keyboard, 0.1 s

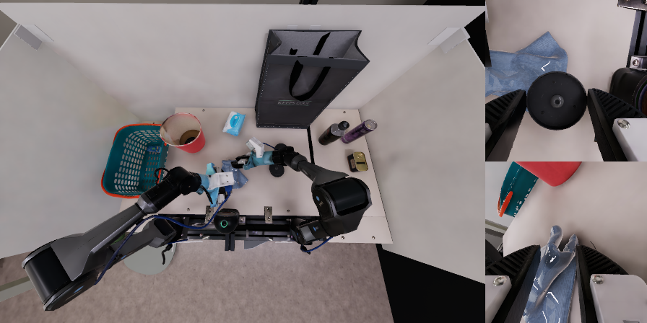R -33 635 186, -86 51 5, 43 66 62, 42. L -80 600 66, 36 93 3, 15 -2 -99, 71. Camera 690, 0 96 28, 100 0 0

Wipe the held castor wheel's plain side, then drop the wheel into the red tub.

R> d6 r1 w3 i1 l1 z41 L> a5 r7 w11 q3 x16
